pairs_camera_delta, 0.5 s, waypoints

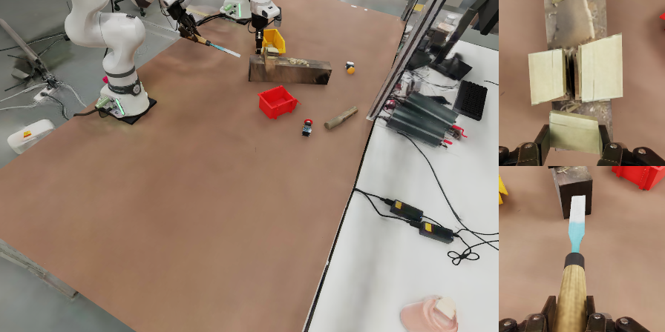R -254 -621 1322, 53 60 60, -21 77 -60, 33. L 46 -563 1319, 0 60 80, -4 80 -60, 49. Camera 870, 6 -60 -80

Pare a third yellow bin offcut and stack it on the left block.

R: position x=+0 y=+29 z=+63 rotation rx=-1.7 ry=+6.9 rz=+1.1 grip=-33 | L: position x=+0 y=-13 z=-2 rotation rx=-0.9 ry=+6.9 rz=+9.7 grip=-40
